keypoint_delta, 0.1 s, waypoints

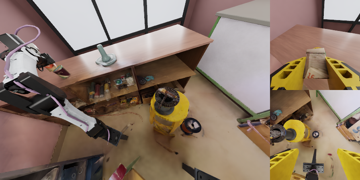R 413 251 72, 15 89 43, 94 1 -35, 94. L -666 195 464, -63 44 63, 73 9 67, 41. Camera 661, -15 80 58, 98 18 0

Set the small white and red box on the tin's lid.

R500500500496500502504500499 L466511533472497473532505529
